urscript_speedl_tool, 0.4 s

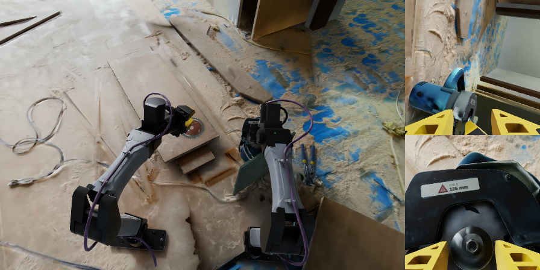R 227 737 508, 12 78 61, 99 -2 -17, 35. L -35 692 553, 65 39 65, 20 -92 34, 27. Camera 956, 1 83 56, 100 -1 0

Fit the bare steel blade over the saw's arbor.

speedl(in_tool([-0.006, -0.002, -0.004, 0.00, 0.00, 0.00]), a=5) # right
rq_move(171) # right
speedl(in_tool([0.000, 0.000, 0.000, 0.00, 0.00, 0.00]), a=5) # left
rq_move(179) # left
